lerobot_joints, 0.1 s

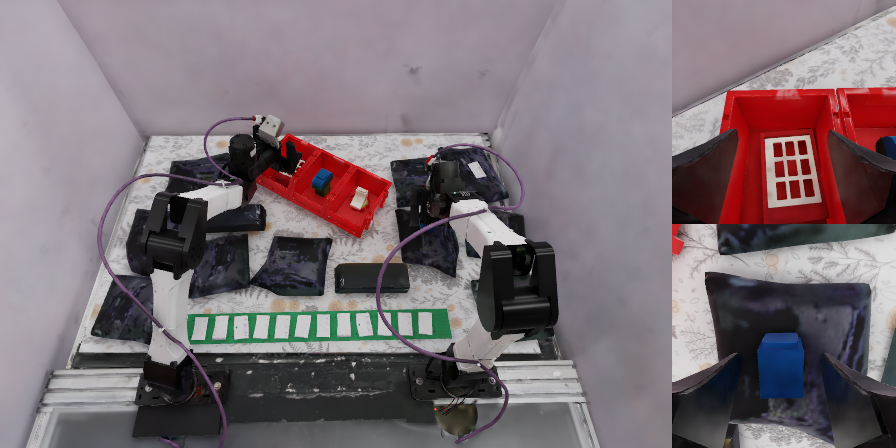R joints 3 96 62 -22 2 4, 392 -286 76, 57 0 -83, -1 -100 -1, 63. L joints -15 133 91 32 19 3, 612 86 116, 82 -55 -17, -56 -83 0, 74. Camera -126 -34 912, 52 -1 -85, -2 -100 0
{"right_j1.pos": 3.3, "right_j2.pos": 96.1, "right_j3.pos": 62.1, "right_j4.pos": -22.1, "right_j5.pos": 1.7, "right_j6.pos": 3.5, "right_grip.pos": 69, "left_j1.pos": -15.3, "left_j2.pos": 133.5, "left_j3.pos": 90.8, "left_j4.pos": 32.3, "left_j5.pos": 18.8, "left_j6.pos": 3.4, "left_grip.pos": 82}

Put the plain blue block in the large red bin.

{"right_j1.pos": 3.2, "right_j2.pos": 95.8, "right_j3.pos": 59.9, "right_j4.pos": -20.5, "right_j5.pos": 1.5, "right_j6.pos": 2.4, "right_grip.pos": 25, "left_j1.pos": -15.6, "left_j2.pos": 134.6, "left_j3.pos": 90.7, "left_j4.pos": 32.2, "left_j5.pos": 18.6, "left_j6.pos": 3.2, "left_grip.pos": 81}
